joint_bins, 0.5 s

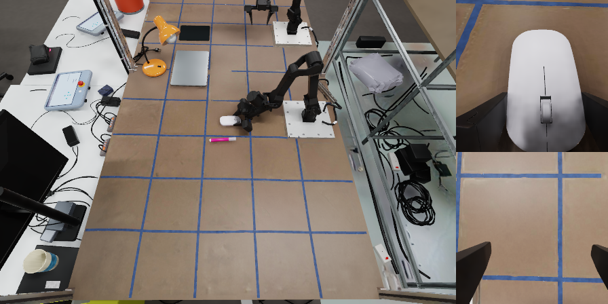R joints 30 95 91 -75 -19 -57, 262 -155 216, -1 37 -93, 100 -2 -2, 83. L joints 3 107 30 37 0 0, 396 394 16, 77 4 -63, 5 -100 0, 54. Camera 447 1143 1029, -1 -48 -88, -100 -1 2

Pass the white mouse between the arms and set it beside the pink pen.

128 128 128 128 128 128 251 128 101 131 98 128 128 254
